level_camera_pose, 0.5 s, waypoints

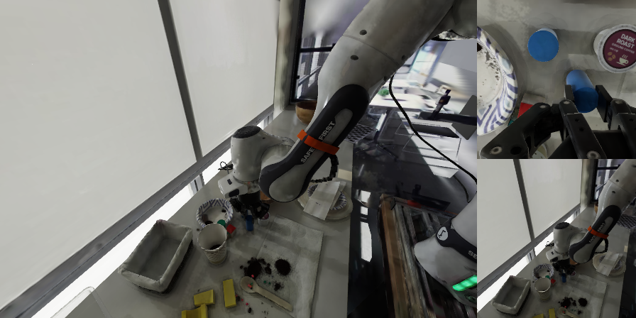R 12 514 379, 1 100 1, 93 0 -38, 29. Camera 579, -3 56 83, 100 6 0
R503628345501600501593500462029

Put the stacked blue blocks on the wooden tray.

R501630345500600500593500464000
